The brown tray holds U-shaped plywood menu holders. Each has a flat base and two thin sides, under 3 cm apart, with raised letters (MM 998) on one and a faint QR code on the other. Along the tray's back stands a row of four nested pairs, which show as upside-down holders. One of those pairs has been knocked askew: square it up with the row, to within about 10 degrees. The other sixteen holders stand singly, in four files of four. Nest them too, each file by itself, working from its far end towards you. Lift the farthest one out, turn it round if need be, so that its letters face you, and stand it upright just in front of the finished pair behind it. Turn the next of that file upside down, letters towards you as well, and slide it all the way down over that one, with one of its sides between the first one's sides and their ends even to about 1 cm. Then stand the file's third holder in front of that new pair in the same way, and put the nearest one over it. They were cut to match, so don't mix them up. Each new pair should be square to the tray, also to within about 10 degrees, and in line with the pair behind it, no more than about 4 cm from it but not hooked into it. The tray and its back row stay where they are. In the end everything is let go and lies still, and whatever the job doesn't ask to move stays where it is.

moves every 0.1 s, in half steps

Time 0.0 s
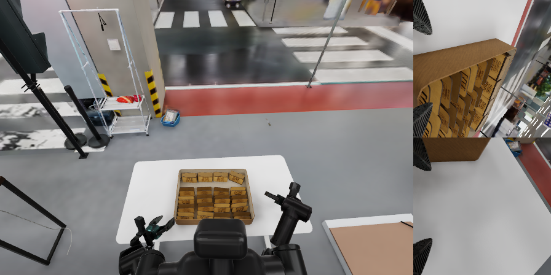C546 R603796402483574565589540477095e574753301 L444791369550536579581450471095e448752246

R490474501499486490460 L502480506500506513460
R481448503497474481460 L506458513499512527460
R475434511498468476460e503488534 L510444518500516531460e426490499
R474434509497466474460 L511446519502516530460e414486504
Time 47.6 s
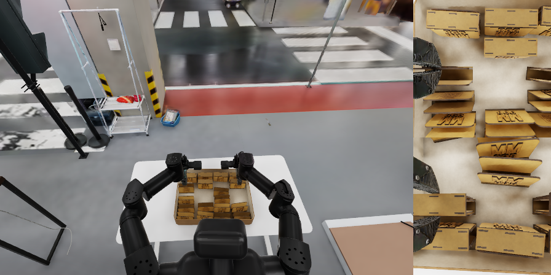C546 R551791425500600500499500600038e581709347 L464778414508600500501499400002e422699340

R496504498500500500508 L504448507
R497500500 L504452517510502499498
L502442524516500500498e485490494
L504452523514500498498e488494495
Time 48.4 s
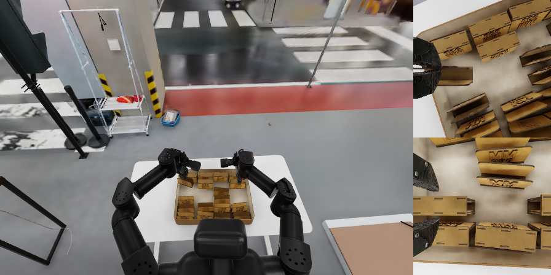C546 R550785424500600500499500600043e582707347 L464766418509599509463511408002e416694338

R504482499 L501500502504542505498
R503482497 L501498502504546505498
R504476502 L494498502505554506498
R504482499 L501500502505546503498
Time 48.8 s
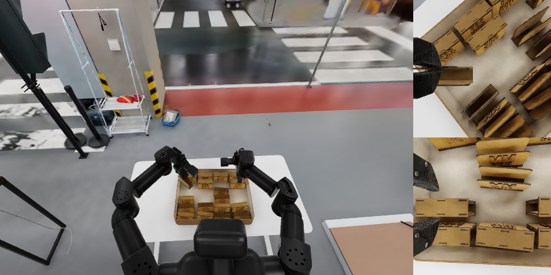C546 R550783424500600500499500600043e583706347 L464766417509599508435512425002e416693338

R504478499 L498500504505552503498e519500510
R505478496 L501500502505570506498
R504480499 L500498503505562506498
R504484499e508480504 L500496506507558505498
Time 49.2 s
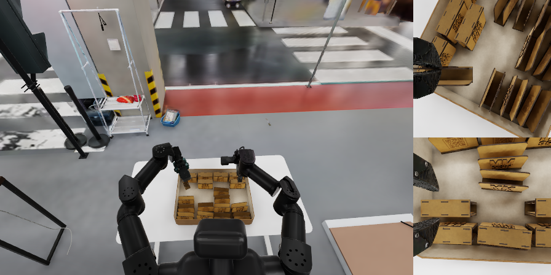C546 R550778423500600500499500600043e585704347 L464767417509599509407512465002e424691342

R503484497e508480504 L500498503507560505498
R506482500 L497498503505560506498
R504490499 L498496504504542505498
R503492497 L498490504506558508498
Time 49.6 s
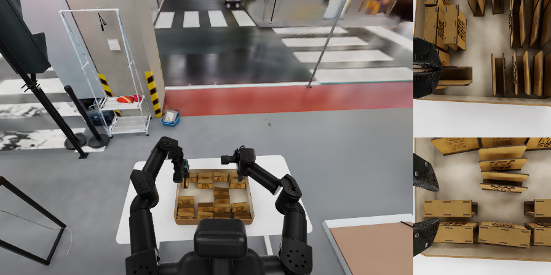C546 R550776423500600501499499600043e587702348 L465767418510599509401510503002e438685347

R503488497 L498496501509590511498
R503492497 L495492497510620515498e500422497
R504496499 L489490491510642518498e467418489
L484490484508660522498e444418480
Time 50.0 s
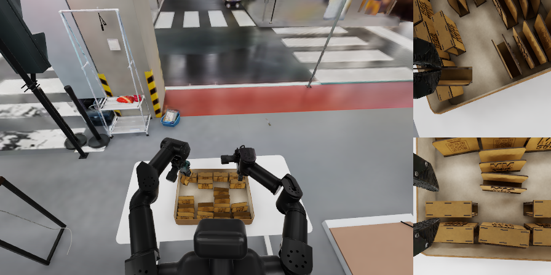C546 R550775423500600501499499600043e587701348 L466767423512598515412503547002e438677347

Re501486504 L481494471506676526498e431422474
Re501486504 L485498455502682530498e427432470
R504496502 L485508439499676533498e432446469
L484514440494616524498e455468478
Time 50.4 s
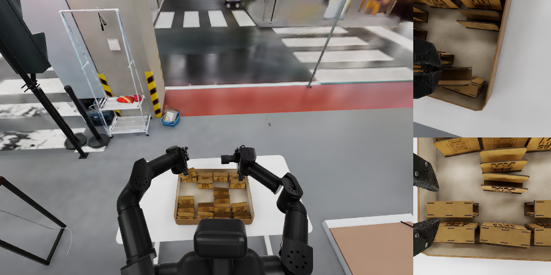C546 R550774423500600501499499600043e587700348 L466765421512599512487490599002e429668343

L481512456493548514498e480484488
L490502488498508504498
hold
hold
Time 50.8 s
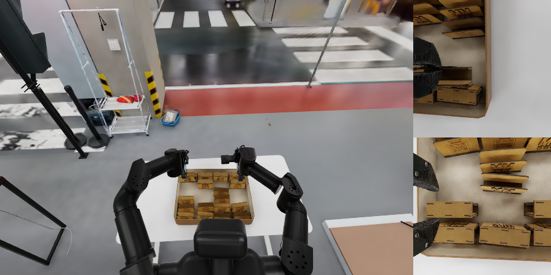C546 R550774422500600500499500600043e587700348 L465766418509599509499491600002e427666342

hold
hold
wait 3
L505512503493500514498
L512522508488500526498
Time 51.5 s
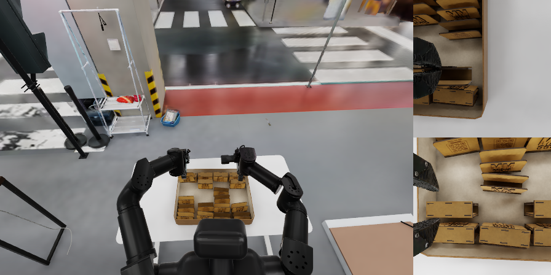C546 R550775422500600500499500600043e587700348 L465767418503600505500495600002e432667344

L518534509488500523498
L508542509490498519498
L498552507496498511498
L501560504
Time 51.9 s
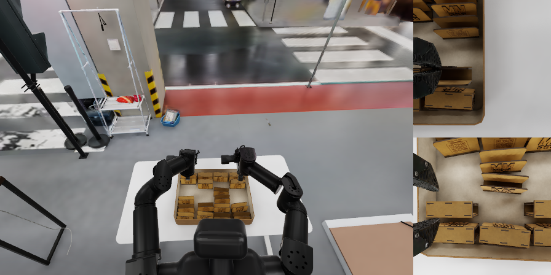C546 R550775422500600500499500600043e587700348 L467776420492600500500500600002e446675348

L496562501e503556503
L500562500e504560502
L506564495
L503562497
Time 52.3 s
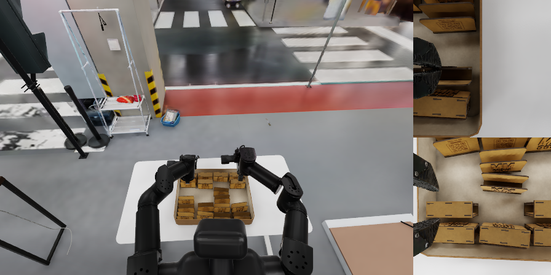C546 R550775422500600500499500600043e587700348 L466788420491600500500500600002e447685348

R472502492498500504472e495494504 L504546499
R445504484498500510472e490498503 L502530499
R429502481499496511478 L501514502500500500514
R428504480500496513491 L501504502500500500510
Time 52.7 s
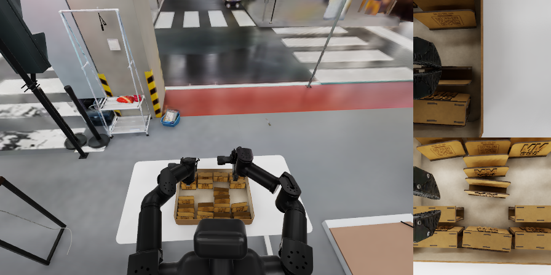C546 R540775420494600500499500600017e585700349 L466793420492600500500500600007e449690348

R427506478500498513500 L502500499500500500507e490512498
R427506478499498511500 L500498497e487512498
R425506477498498513500 L506488495
R427506478499498514500 L504474499
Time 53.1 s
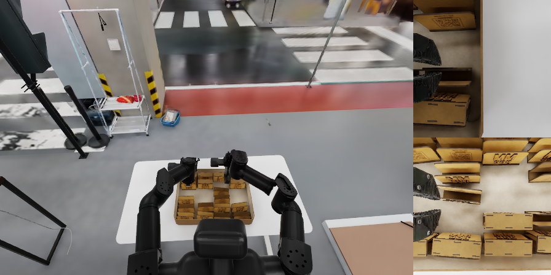C546 R526776416485599499498500600016e582703349 L466792420491600500500500600011e446690348

R428508477500500513500 L501450502
R428508477499500511500 L501436502
R435508479499498511500 L497438481502492493538
R447506484498498510500 L494448458504484489538
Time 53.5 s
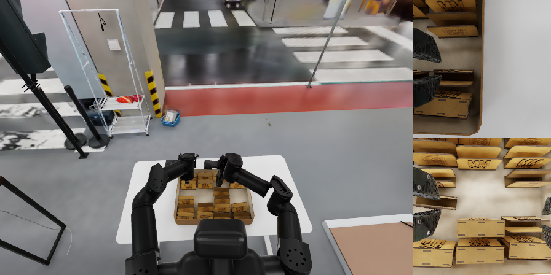C546 R513778412478598499498500600016e578707348 L465780417494600501495499600029e439681347

R453506485499498508500 L490452445502482487528
R468504490 L500466466502490490512e445480484
R467504489498500507500 L499466467502490490500e445486481
R458504488498500507500 L496462451502484487500
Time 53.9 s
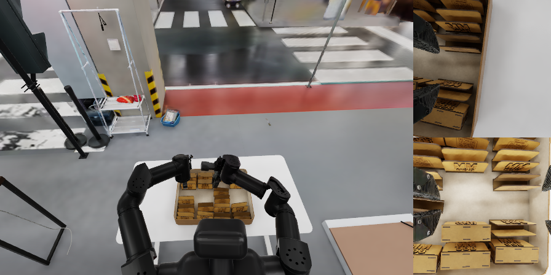C546 R506779410474596499498500600016e575709348 L463773408501600502485498599048e426675343

R450506484499498508500 L493452448504482486500
R449508483499498508500 L494450450503480485500
R449508483498500510500 L494450450501480483500
R450506484499500508500 L494454455501482486500
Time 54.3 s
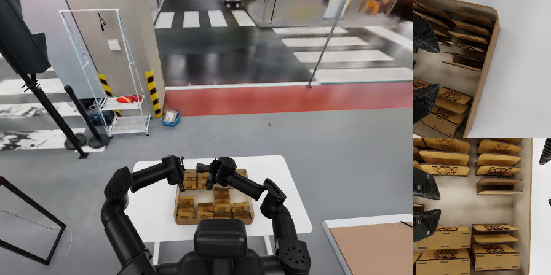C546 R496780407468595499497500600016e571711347 L461763398511599504470499595049e412672335

R452506483499500508500 L493454454501482486500
R446506483498498510500 L494452450501480483500
R453506485499498508500 L494460458501482486500
R450506484499500508500 L494460458501482486500
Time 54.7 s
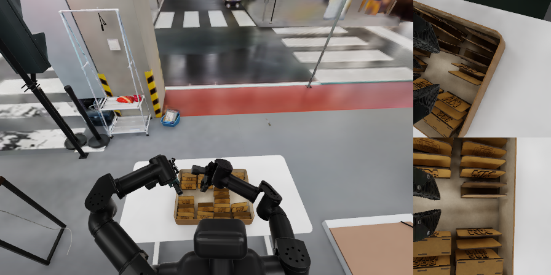C546 R487781404463593499497500600016e567714346 L460754388520598507457502590049e402672327

R443508482499500511500 L493456451499478483500e456490454
R455506483499498508500 L493464464498482486500e468482462
R453508482499500508500 L490462467498482486500
R443506482498500510500 L489462457497478484500
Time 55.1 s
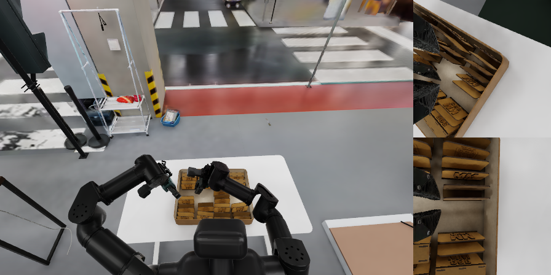C546 R479782402458591500497499600016e564717345 L459748380529595509446509584049e395671320

R453506482496498508500 L491470471498484488500
R463504490499500508500 L495474475498486488500
R465504490499500508500e490498501 L495474473497484487500e476490460
R464504486498498507500e488494502 L492474475497486487500e478488458
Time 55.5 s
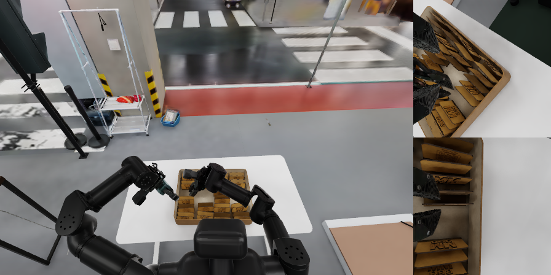C546 R470784399452588498497501600016e560718344 L457742374537592511437516576049e389671312

R476502494 L494484484499490493500
R483502496501500504500 L494488487499490493500
R489500496 L498488486498492491500
R495502497498500504500 L497490490498492494500
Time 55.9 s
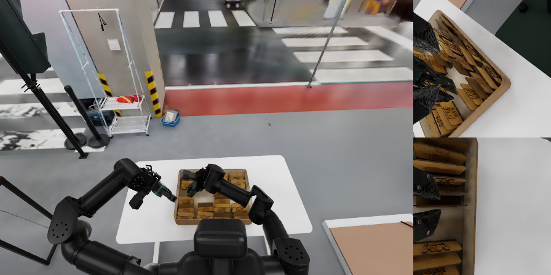C546 R467784398450587498496500600016e559718344 L456738370542590512433522571049e386671306

R496500498 L498490491498492494500
R496500498498500504500e510492505 L497490490498492494500
R496500498e511492507 L495492491498492494500
R501500504501500502500 L498492491498494494500e493492480
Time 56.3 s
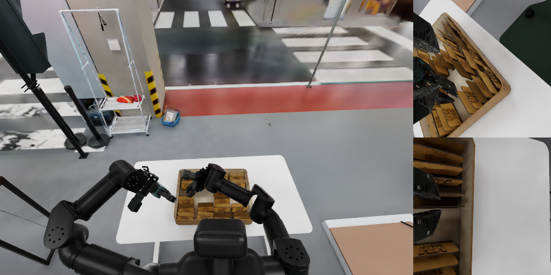C546 R466784398448585497496501600016e560717344 L456737369545589513431525567049e385671303

L499496496e497490487
hold
hold
hold
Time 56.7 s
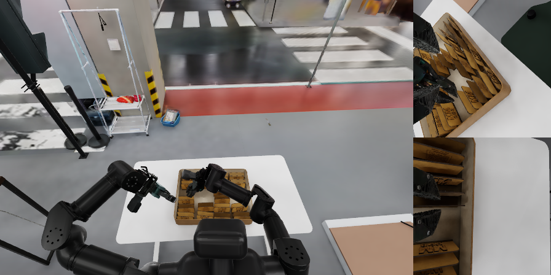C546 R466784398448585498496500600016e560718344 L456736368546588513430526566049e384670301

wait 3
R500516500 L498492491497488490500
R501530502 L497484481492478481500
R503540500 L494490490489474478500
R500540500 L497496500489474475500
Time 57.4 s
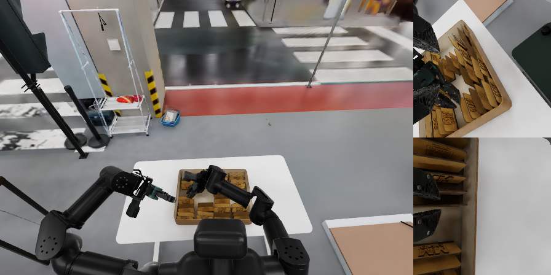C546 R466789398447585498496500600016e559719343 L456733366556581516426540554049e381673295

R499532498 L497502503487474475500
R502522499 L496504501484474474500
R500512500500498500485e504494505 L496504501484474474500
R500506500500498500485e505490506 L496504501484476474500
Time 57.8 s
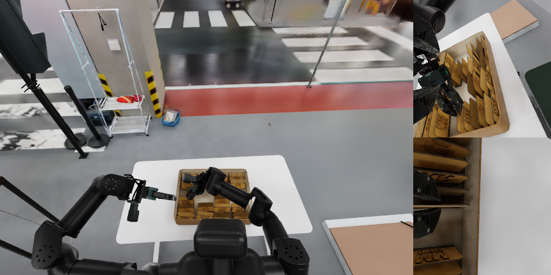C546 R465793398447584497495501600010e558720343 L456733366567572518427558537049e379677289

R505500503502500499491 L496504501481478474500
R504500502 L497504500481478474500
R503484500 L497504500481478474500
R500470500 L497504500480480473500
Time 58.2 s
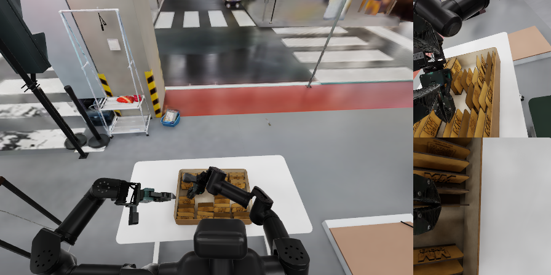C546 R466792398447585497496501600003e560719344 L457733366578559521438577515049e378680284

R500446503 L496504501477482472500
R500432503 L496506501477482472500
R500424506 L497506500478482474500
R500426503e515462518 L497506500475484474500
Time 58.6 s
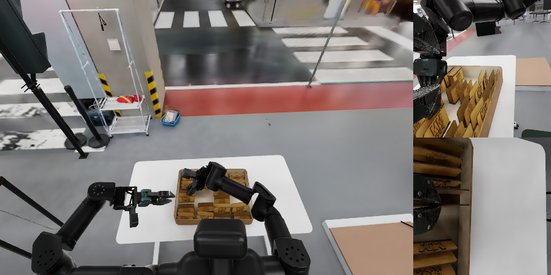C546 R466779398447585497496501600003e562714346 L457732366586545523455589494049e378683283

R497426503500498513499e532474513 L497504500475486474500
R500426506498496523499 L497506500475488474500
R508432504495498531499 L499506498474490472500
R509436498494496536499 L499506498474490472500
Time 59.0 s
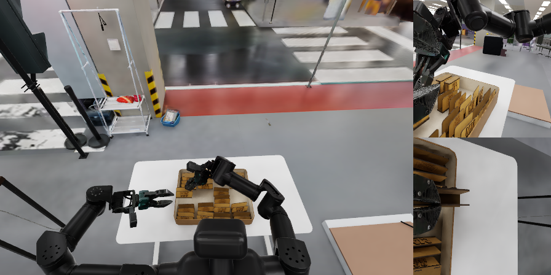C546 R465763398433574493492502600003e571713346 L457732366592530524476594474049e379684285

R518446487494496536499 L499506498475492474500
R523450481494496536499 L499508496474494472500
R526454475494496539499 L500506497472494474500
R529456475493498538499 L499508498472494474500
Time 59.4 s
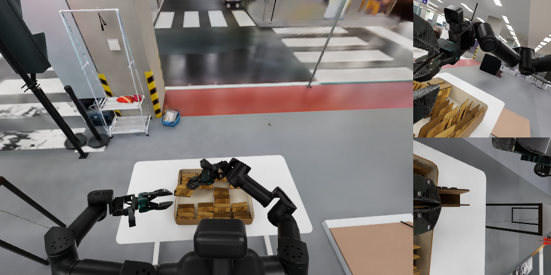C546 R469752394415551488488503599003e583720340 L457731366596515525497590457049e380686290

R531460474493498538499 L499508498472496474500
R528456474494496539499 L499508498472498474500
R529460475493496538499 L499508498472500474500e513532534
R526458475494496536499 L500508497472502474500e514538532
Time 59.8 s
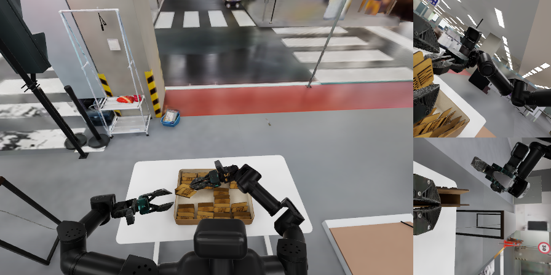C546 R474742388405525483483503599003e590728332 L456731366597499525516578440049e382691296

R526458475494498536499 L500508497474502472500
R529458475493498538499 L500508497472504474500
R529458475493496538499 L500512497471506475500
R528458477493496538499 L502510496472506474500
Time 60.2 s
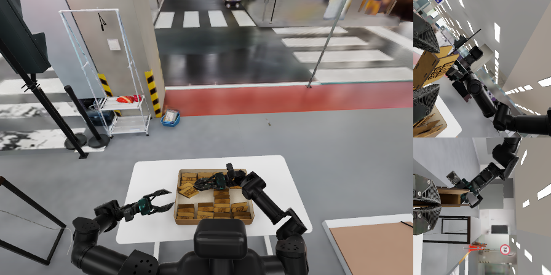C546 R480732383402496480480502598003e592735324 L456731367596485523527561426049e385699302

R525456477493498538499 L499504496471506469500
R523456475493498538499e479540460 L502504493473508468500
R525456474493498538499e474540459 L510494497474508469500
R523458478494498536499 L519490497477510472500
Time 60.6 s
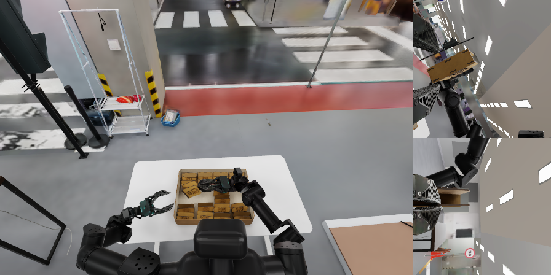C546 R485722378407469478477500597003e589742317 L457730367592469523534539414049e387707300

R515474487495498522499 L516492500486508483500
R505490496496500508499 L517494499485508482500e502520487
L517490501479512476500e504526483
L517482501477514470500
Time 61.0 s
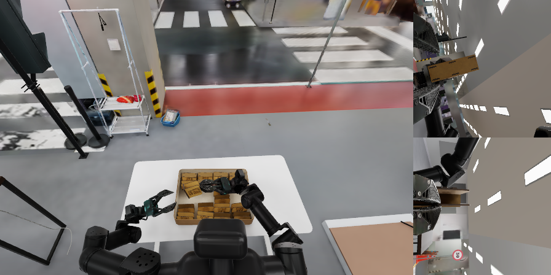C546 R487720377410463479477500597003e587744315 L460729367588458521532521408049e388711299

L518482503478514471500
L520486502479514476500
L517488501485514479500
L513488500487512482500
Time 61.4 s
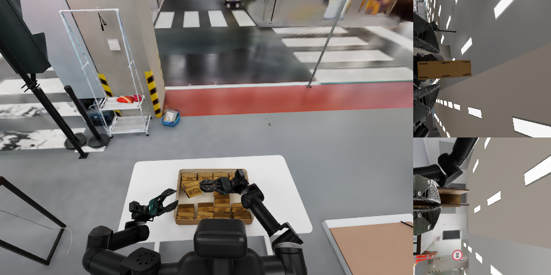C546 R487720376410463479477500597003e587744315 L463726368582446519525503403049e390713300

L511490501494506490500
L511492501e500508494
L513492502e500506494
L508494501
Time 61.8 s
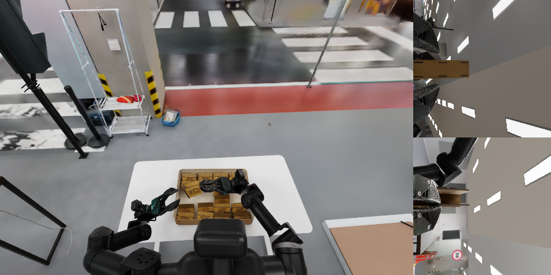C546 R487720376410463479477500597003e587744315 L465725368581444519523500403049e390715300

L504496499
hold
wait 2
L524490506
L546478511498500501500
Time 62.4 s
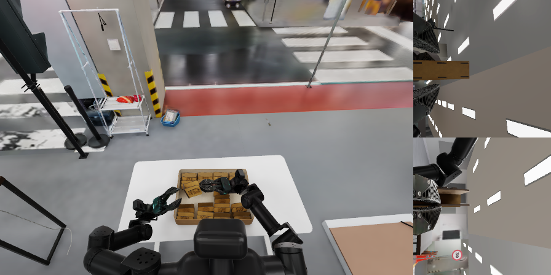C546 R487720376410462479477500597003e587744315 L468723369581445520524500403049e391714300

L542476506
L527482504
L515492503500502500494
L510496499500502500494
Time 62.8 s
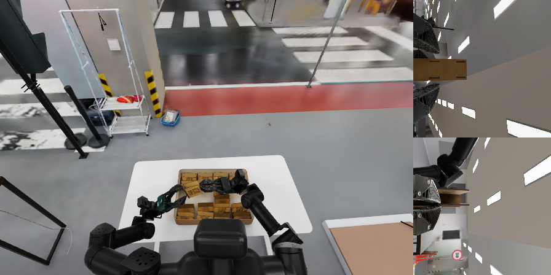C546 R487720376410462479477500597003e587744315 L473720370581445519523500403046e391714302

L504498499500500500473
L503498500500500500475
L502500499500500500483
L500500500500500500487
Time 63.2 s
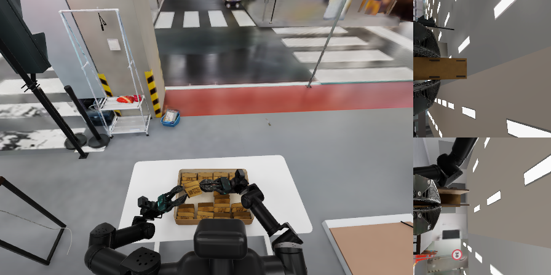C546 R487719377410462479477500597003e587744315 L474720370581445519523499403034e391714302

L500500500500500500487
L500500500500500500487
R500502500502500499514
R500500500502500499507
R519498504500500500505 L489502496
R537494510 L476504494
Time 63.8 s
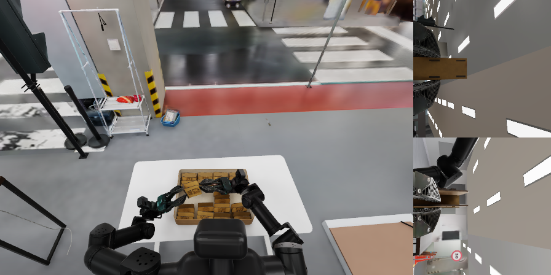C546 R489719377410462478477500597008e589743315 L473720370581445519523500403034e391713302

R553506523501500486500 L481524518499502517490
R560518531502498472500 L493542545496502532490
R558526538504498465507 L492544556498502538490e494480508
R549534540504500465507 L493546553497504539490e496482508
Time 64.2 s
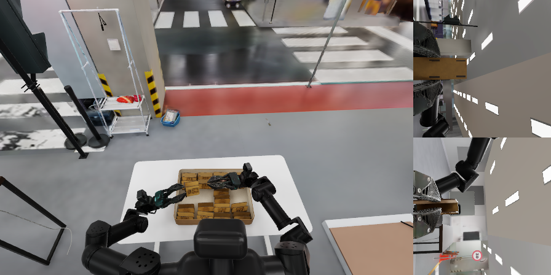C546 R498722381406477476475503597009e596737318 L472727376590461518520501402034e390710303

R538548539503500463505 L491542557498502538490
R528556536503498461500 L491540557499502540490
R523558536503500461500 L495542556498502538490
R524558537505500462500 L494542555497502539490
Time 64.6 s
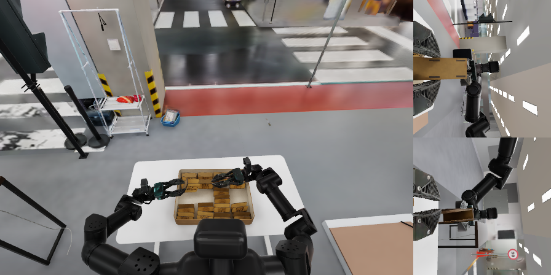C546 R504733389403504476476508597014e601729325 L470737387598489517517504402034e390705307

R525560536503500463500 L495544554497504539490
R524558537502502462500 L494540558498504538490
R523558536503502461500 L497544555498504538490
R523556536503500461500e485476529 L495544554498504538490
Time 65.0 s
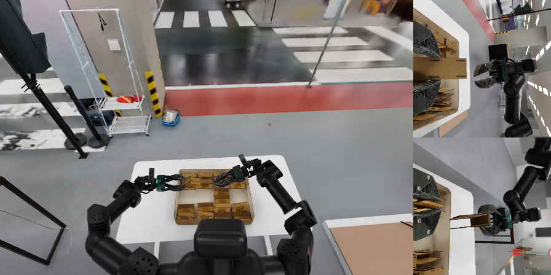C546 R510748396409535476479513597014e600722332 L470749399597522513512505401034e393700315

R523558536503502461500e479478528 L495550546495502538490
R518554537504502465500 L495552544495502538490e524490535
R523556536503502463500 L496544529497504539490e516486526
R521558534505504462500 L500528521497504537490
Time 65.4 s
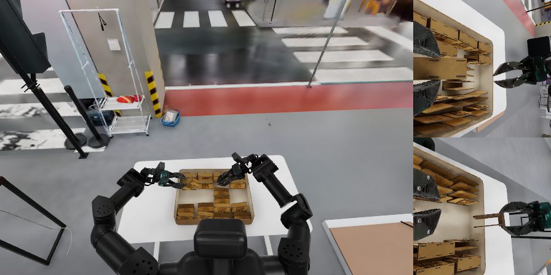C546 R514761404422558479485516598014e595717337 L468761406586550509509504400034e397696322

R520558533505502462500 L500518513497504537490
R520560533505502462500 L502516509498506538490
R518556527505504462500 L502512506498506538490
R514548522504504465500 L501508504497504534490
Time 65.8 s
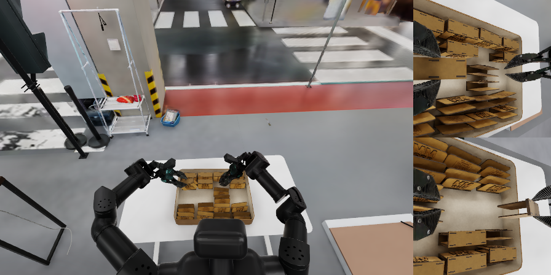C546 R518773409440578482492516598014e590713342 L468765408569572505505503400034e400689326

R509530514503502479500 L503502503498504520490
R506522510505504478500 L500506503497504524490
R512526511506506466500 L496514501496504535490
R502520506507502462500 L505506503498506538490
